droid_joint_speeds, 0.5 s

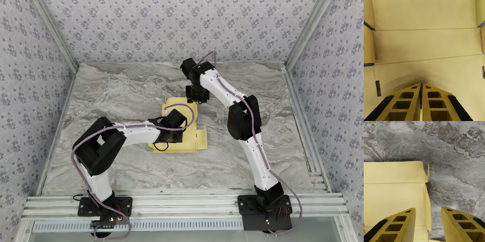R joints 30 140 131 -72 5 31, 450 -60 67, 18 -1 -98, -2 -100 0, 31. L joints -47 104 56 -16 -8 -38, 298 40 15, 41 -21 -89, -12 -98 18, 0. Camera -186 15 942, 52 -1 -86, -1 -100 0

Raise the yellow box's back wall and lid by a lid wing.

[0.00, -0.01, -0.06, 0.05, 0.00, 0.00, 0.65, 0.00, 0.00, 0.00, 0.00, 0.00, 0.00, 1.00]
